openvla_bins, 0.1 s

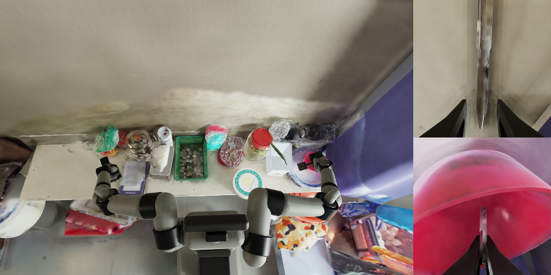R 632 139 1354, 30 11 95, -28 -94 20, 4. L -544 232 1371, -19 26 95, 88 -37 28, 26. Camera 1350, 1 -47 -89

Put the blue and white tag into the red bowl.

129 128 130 128 128 128 2 127 127 130 128 128 128 72
